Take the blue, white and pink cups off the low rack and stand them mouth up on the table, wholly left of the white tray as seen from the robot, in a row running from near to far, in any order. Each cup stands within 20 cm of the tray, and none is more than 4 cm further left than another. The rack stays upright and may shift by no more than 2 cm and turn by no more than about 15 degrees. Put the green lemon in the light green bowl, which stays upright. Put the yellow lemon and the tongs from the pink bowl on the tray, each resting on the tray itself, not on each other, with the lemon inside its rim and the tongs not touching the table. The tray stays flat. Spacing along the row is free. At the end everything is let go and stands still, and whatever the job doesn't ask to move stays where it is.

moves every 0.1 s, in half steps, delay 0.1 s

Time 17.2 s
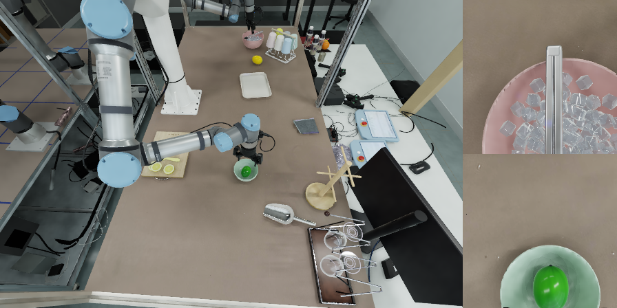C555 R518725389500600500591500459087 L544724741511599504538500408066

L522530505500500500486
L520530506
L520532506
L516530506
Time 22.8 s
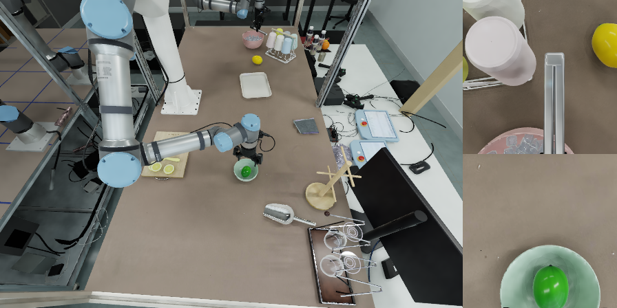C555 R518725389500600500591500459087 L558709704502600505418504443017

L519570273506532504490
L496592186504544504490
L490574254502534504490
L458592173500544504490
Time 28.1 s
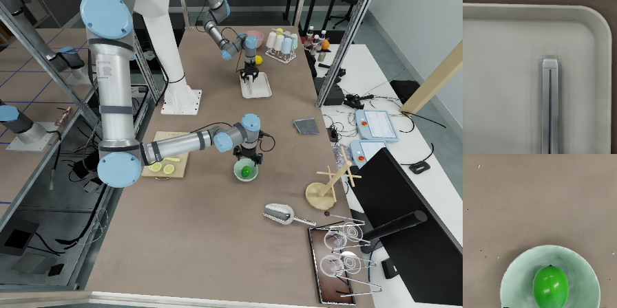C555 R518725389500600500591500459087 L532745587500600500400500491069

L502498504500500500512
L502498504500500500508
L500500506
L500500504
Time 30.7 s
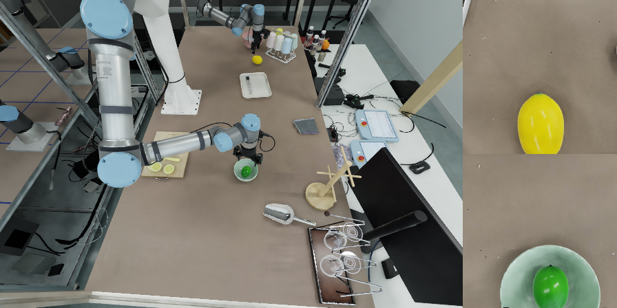C555 R518725389500600500591500459087 L549727665499600500454500411088

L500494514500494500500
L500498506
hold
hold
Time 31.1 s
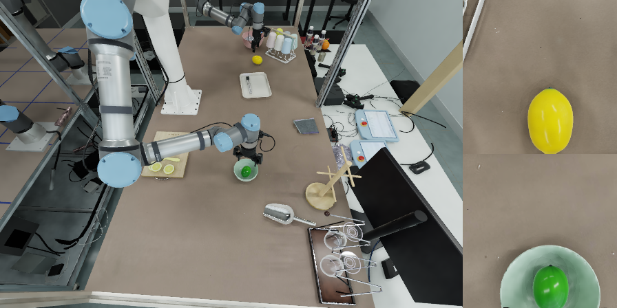C555 R518725389500600500591500459087 L549726667499600500456500410088

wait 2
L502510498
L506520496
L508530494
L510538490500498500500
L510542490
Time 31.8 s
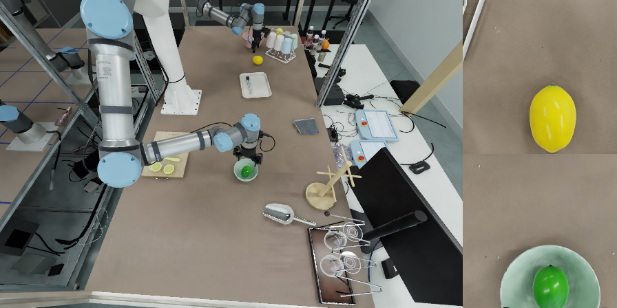C555 R518725389500600500591500459087 L549728667499600500456500410088

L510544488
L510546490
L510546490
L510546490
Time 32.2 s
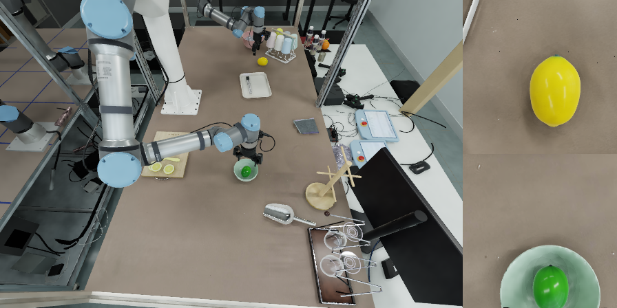C555 R518725389500600500591500459087 L551733666499600500457500410088

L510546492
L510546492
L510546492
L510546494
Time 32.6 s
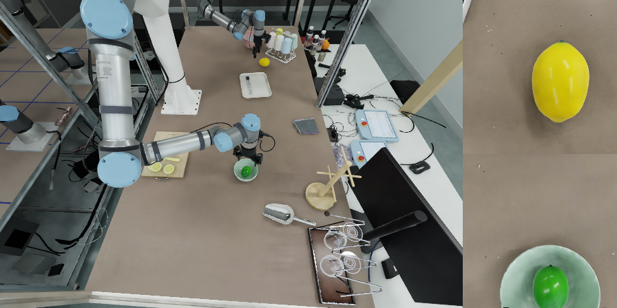C555 R518725389500600500591500459087 L552739665499600500457500410088

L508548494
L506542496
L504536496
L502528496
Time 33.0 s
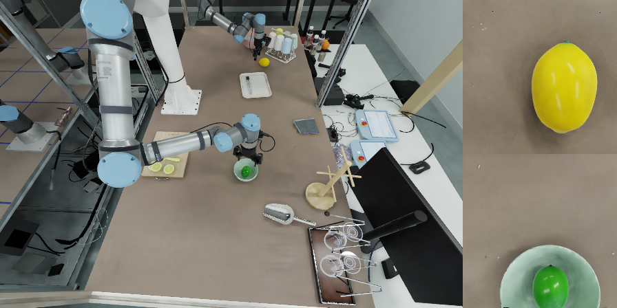C555 R518725389500600500591500459087 L553743664499600500457500410088

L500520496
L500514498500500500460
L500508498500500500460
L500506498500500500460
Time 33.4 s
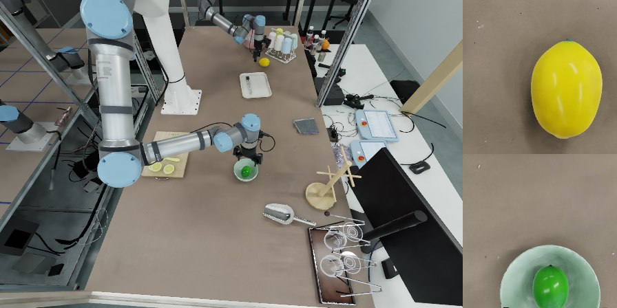C555 R518725389500600500591500459087 L553746664499600500457500410088

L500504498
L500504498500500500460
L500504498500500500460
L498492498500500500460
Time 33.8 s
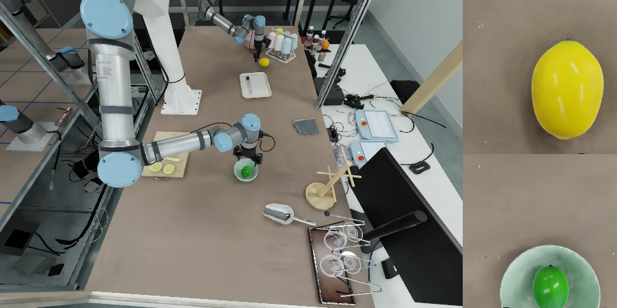C555 R518725389500600500591500459087 L553746664499600500458500409048

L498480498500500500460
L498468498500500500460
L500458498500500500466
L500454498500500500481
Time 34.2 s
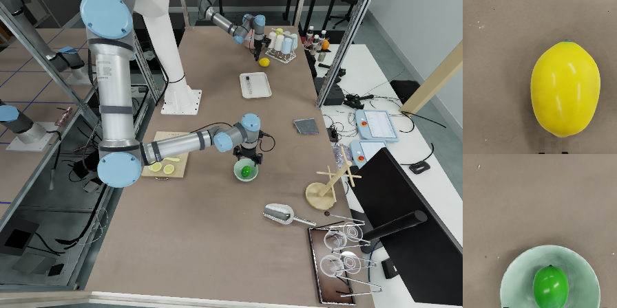C555 R518725389500600500591500459087 L553743664499600500458500409010

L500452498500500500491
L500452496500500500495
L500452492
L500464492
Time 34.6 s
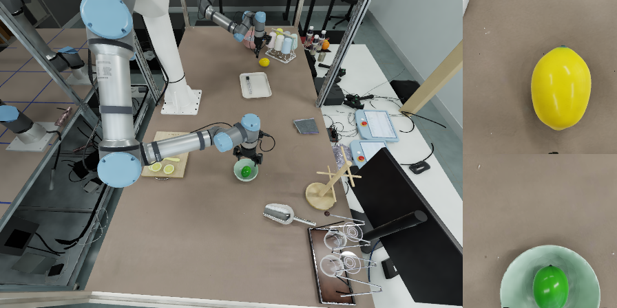C555 R518725389500600500591500459087 L553738664499600500458500409000

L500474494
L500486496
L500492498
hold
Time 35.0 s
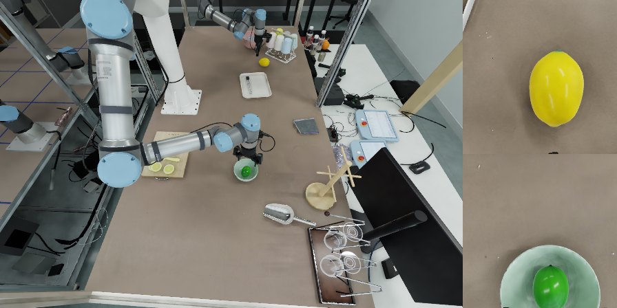C555 R518725389500600500591500459087 L553735663499600500458500409000

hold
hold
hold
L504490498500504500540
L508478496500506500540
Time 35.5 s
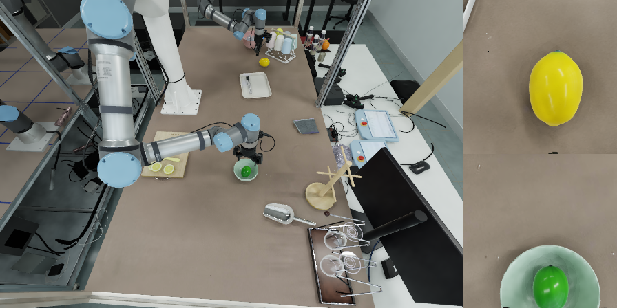C555 R518725389500600500591500459087 L553734663499600500458500409000

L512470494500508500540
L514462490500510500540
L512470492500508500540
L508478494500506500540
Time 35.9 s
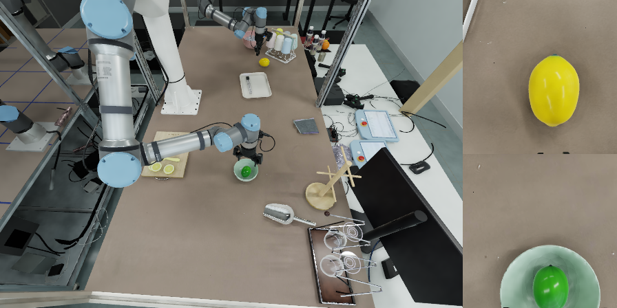C555 R518725389500600500591500459087 L554731663499600500455500411029

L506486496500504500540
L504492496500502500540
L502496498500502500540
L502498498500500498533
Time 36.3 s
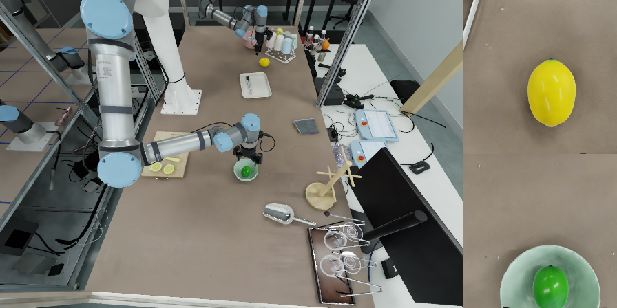C555 R518725389500600500591500459087 L555729662499600500453500412068

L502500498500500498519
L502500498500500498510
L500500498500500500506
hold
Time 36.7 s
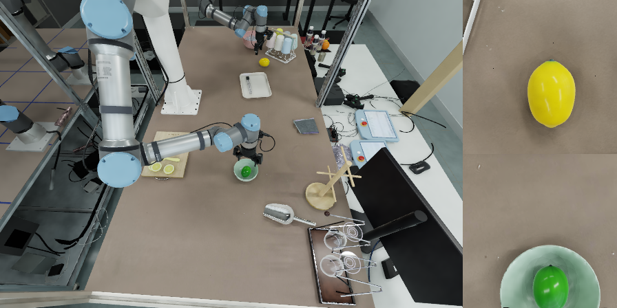C555 R518725389500600500591500459087 L555729662500600500453500412088

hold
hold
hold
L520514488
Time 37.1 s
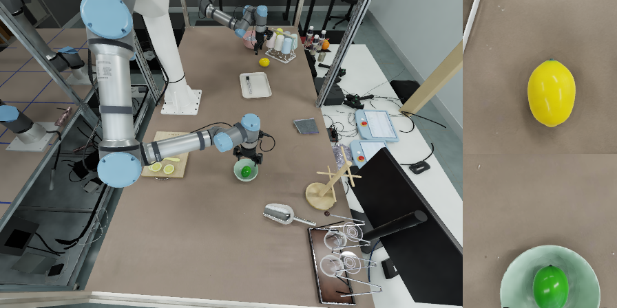C555 R518725389500600500591500459087 L555729662499600500453500412088

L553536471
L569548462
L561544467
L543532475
